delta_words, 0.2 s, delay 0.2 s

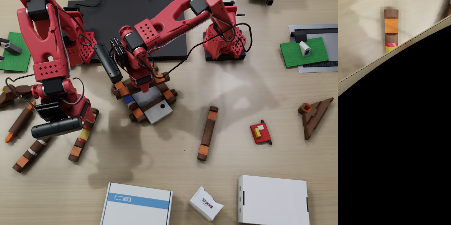R -197 595 218, -1 100 4, -95 -2 30, 29. L -64 581 289, 1 100 0, -37 1 93, 19. Camera 641, -1 93 36, 100 1 0

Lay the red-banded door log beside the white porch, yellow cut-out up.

R left 1 up 4 near 5 tipaway 0 close 1 L left 17 down 6 away 33 ccw 8 tipright 1 close 13
